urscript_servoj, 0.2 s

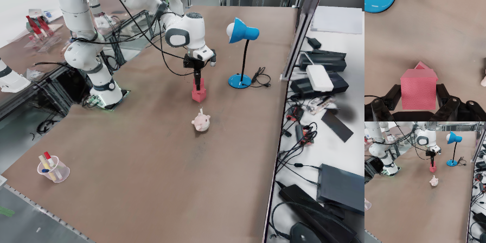R joints 12 16 6 -124 -3 140 0, 533 179 96, 0 0 -100, 37 -93 0, 64. Camera 872 -603 745, -35 57 -74, 90 41 -12
servoj([0.2172, 0.2871, 0.1068, -2.1689, -0.0567, 2.4491, 0.0067])
rq_move(1)

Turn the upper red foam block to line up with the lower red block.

servoj([0.2185, 0.2999, 0.1040, -2.1521, -0.0603, 2.4436, 0.0169])
